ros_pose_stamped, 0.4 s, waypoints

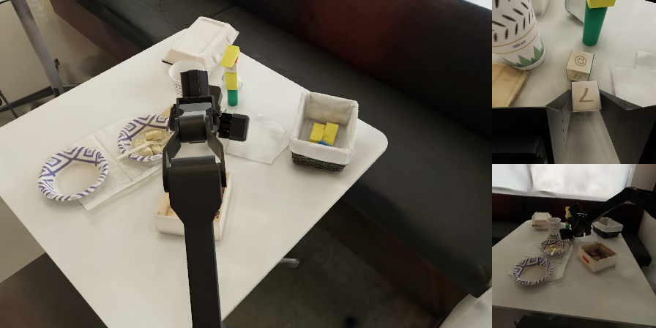R 579 -179 21, 58 -36 -73, -53 -85 0, 27. Camera -118 -2 737, 59 -22 -77, -34 -94 0
pose: {position: {x: 0.5789, y: -0.1788, z: 0.0207}, orientation: {x: 0.895, y: -0.254, z: 0.353, w: 0.101}}
gripper: {position: 0.0273}

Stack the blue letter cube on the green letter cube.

pose: {position: {x: 0.5820, y: -0.1804, z: 0.0516}, orientation: {x: 0.896, y: -0.259, z: 0.347, w: 0.101}}
gripper: {position: 0.0219}
